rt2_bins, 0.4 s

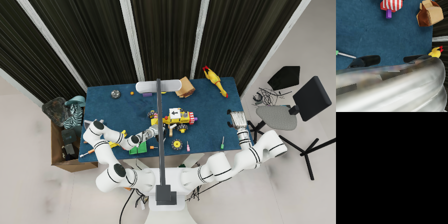R 345 -398 242, 47 33 -82, 86 2 51, 43, tips -7 86 129, -20 122 150, -18 82 83, -33 77 73, -53 77 67. L 297 23 60, -42 -33 -84, 85 -48 -23, 37, tips -4 89 141, 14 121 160, 19 77 104, 39 77 99, 54 76 80. Camera -154 7 1356, 45 -3 -89, -6 -100 0

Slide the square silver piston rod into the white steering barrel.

0 128 128 128 128 128 128 126 128 128 128 128 128 128 128 128 128 128 128 128 128 128 128 125 125 121 128 128 128 169 128 128 128 128 128 128 128 128 128 128 128 128 128 128 128
